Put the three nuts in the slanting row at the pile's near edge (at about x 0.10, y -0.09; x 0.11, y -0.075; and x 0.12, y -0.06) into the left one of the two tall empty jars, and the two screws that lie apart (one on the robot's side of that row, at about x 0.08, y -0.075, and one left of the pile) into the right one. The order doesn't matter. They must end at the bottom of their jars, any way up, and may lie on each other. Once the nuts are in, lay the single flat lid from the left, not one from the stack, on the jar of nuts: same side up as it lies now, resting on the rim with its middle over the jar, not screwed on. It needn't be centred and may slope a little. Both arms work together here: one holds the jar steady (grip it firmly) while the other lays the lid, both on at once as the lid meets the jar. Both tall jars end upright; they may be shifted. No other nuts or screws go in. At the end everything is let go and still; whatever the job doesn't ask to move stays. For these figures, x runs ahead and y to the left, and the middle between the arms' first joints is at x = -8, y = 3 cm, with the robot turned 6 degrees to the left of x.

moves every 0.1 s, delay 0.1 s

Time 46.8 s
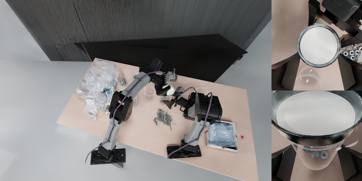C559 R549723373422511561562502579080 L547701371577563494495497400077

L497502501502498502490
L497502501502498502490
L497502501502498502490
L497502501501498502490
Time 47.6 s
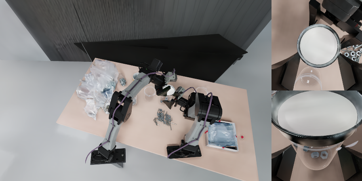C559 R549723373422511561562502579080 L547701371577563495496498400077

L497502500
L498502500
L498502500
L498501500499500501514
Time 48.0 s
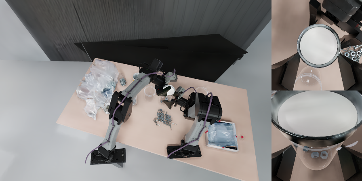C559 R549723373422511561562502579080 L547701371577564496496498400077

L498501501500500500511
L499501501500500500509
L502497501
L504494501500501497500
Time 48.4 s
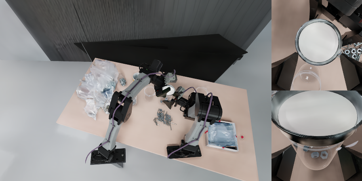C559 R549723373422511561562503579080 L546703371574567497498498400087

L504494501500502497500
L504494500500502497500
L504494500500502497500
L502493500500502497500
L498492500500501497500
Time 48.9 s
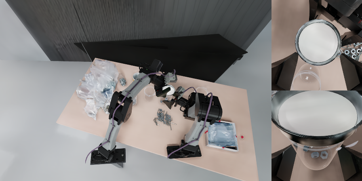C559 R549723373422511561562503579080 L546702371575566497497498400087

L494493500
L490492501
L486489501
L483485501
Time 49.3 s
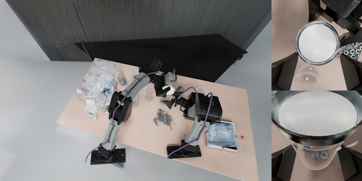C559 R549723373422511561562503579080 L545702371576565495497497400087

R500500501500500500514 L478479499
R500500501500500500508 L474471497
R500500501500500500507 L466462488503501498500
L461456479504501497500
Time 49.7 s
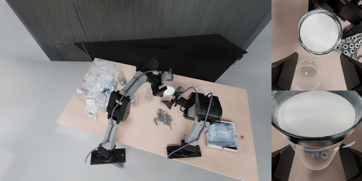C559 R549723373422511561562503579087 L538700372575566495498495400087

L460457471503502497500
L461463467502502498500
R502501496500499500500 L471476473
R504501492499497500500 L478487478
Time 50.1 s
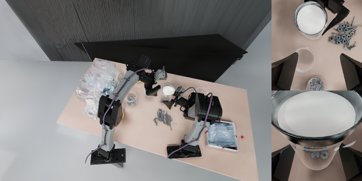C559 R549723373422511561562503579087 L529689366576565497497499400087

R506501490 L487493485
R509501488 L491496489
R509502487 L493494492
R508503485 L493494493
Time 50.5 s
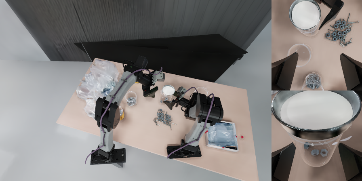C559 R551722372421511560561502579087 L526688363576565496496498400087

R509504482497498501500 L494493493
R510503481497497502500 L494493493
R513500485498499501500 L495493495
R514498488499501501500 L497494497
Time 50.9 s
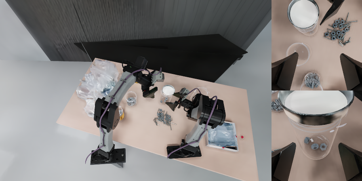C559 R555722369421511560561502579087 L525687361576565496496498400087

R509499490 L499498498
R503502491
R499504491 L500502500
R499504492
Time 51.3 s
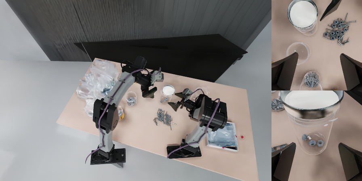C559 R558720368422511562562501578087 L524686361577564496496498400087

R499504493
R499504493
R499503495
R500501497
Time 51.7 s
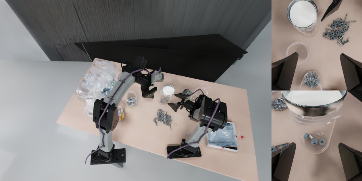C559 R557721367422511561562503579087 L524686361577564496496498400087

hold
hold
hold
hold
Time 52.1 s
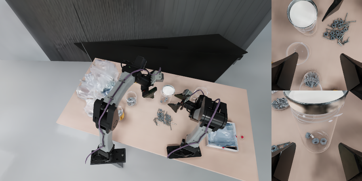C559 R557721367421511561561503579087 L524686361577564496496498400087

hold
hold
hold
hold
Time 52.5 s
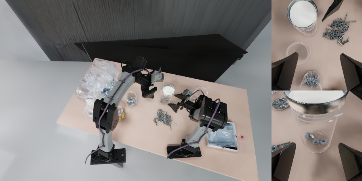C559 R557721367421511561561503579087 L524686361577564496496498400087

hold
hold
hold
hold
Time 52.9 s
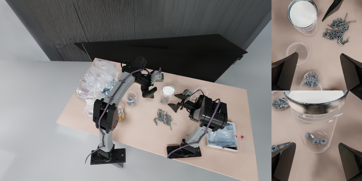C559 R557721367421511561561503579087 L524686361577564496496498400087

hold
hold
